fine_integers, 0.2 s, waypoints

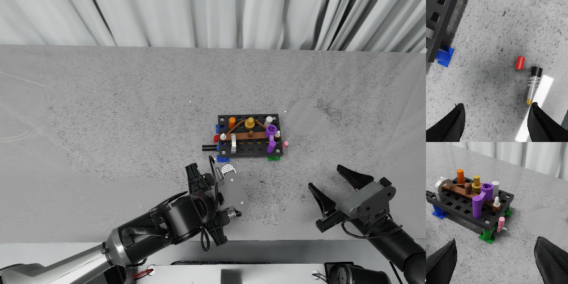R 209 -194 161, 80 46 -38, 53 -85 9, 67. L 175 44 111, 33 -31 -89, -89 -41 -18, 56. Camera 61 52 740, 37 0 -93, 2 -100 0
20883,-19441,16109,-23169,-7375,-15959,6678,17528,4366,11059,24766,-16584,7038,5594

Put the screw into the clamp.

20883,-19441,16109,-23173,-7377,-15959,6710,15195,3698,8296,23925,-17709,6175,5620
